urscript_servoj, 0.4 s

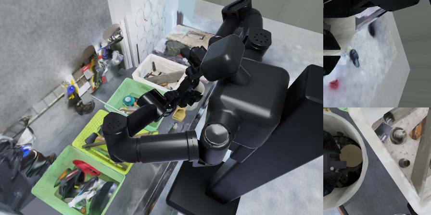R joints -100 -76 118 -163 -159 -32 -81, 219 -197 132, 3 -2 -100, -56 -83 0, 30. L joints 89 149 62 -124 52 1 -20, 150 -154 152, -44 -77 -46, -83 55 -11, 9. Camera 28 504 998, 26 -48 -83, -88 -48 0
servoj([-1.7433, -1.3351, 2.0626, -2.8402, -2.7718, -0.5528, -1.4111]) # right
rq_move(180) # right
servoj([1.5615, 2.5937, 1.0757, -2.1705, 0.8996, 0.0160, -0.3533]) # left
rq_move(232) # left

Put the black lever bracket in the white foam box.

servoj([-1.6954, -1.3150, 2.1180, -2.8070, -2.7033, -0.5591, -1.3765]) # right
rq_move(181) # right
rq_move(255) # left
